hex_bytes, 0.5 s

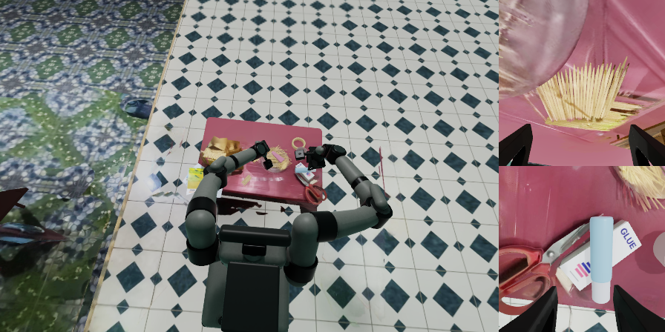R 311 1122 596, -21 98 0, -6 -1 100, 40. L 49 1223 726, -25 90 35, -82 -1 -57, 69. Camera 1259, 1 88 47, 100 -2 0

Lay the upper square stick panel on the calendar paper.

8008008008008008008D48057F88397D480C7EB37E
